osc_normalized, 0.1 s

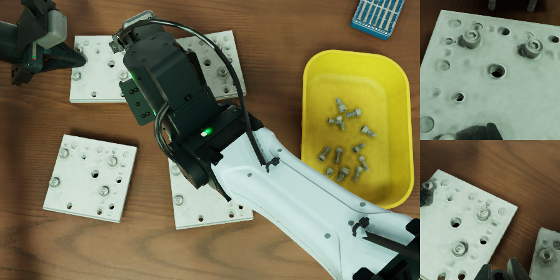R 440 80 126, 68 37 -63, 49 -87 1, 9. L 483 206 48, 6 -80 -60, -99 -11 5, 0. Camera 142 4 712, 30 -2 -95, 0 -100 2

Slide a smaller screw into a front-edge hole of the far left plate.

[0.014, 0.089, 0.002, 0.043, -0.055, 0.050, 0.94, 0.000, 0.000, 0.000, 0.000, 0.000, 0.000, 1.00]
